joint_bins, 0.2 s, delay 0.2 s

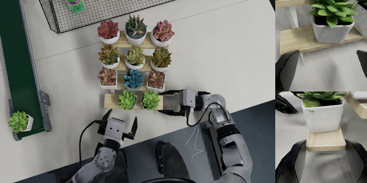R joints -28 -35 21 28 32 -15 71, 279 -71 39, 19 96 -19, 98 -19 -1, 51. L joints -4 46 -29 -47 -49 36 33, 251 62 52, 81 -38 -45, -43 -90 -1, 79. Camera 144 29 825, 23 -3 -97, -14 -99 0

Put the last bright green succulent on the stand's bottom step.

128 128 128 128 128 128 128 27 208 146 197 150 118 71 74 254
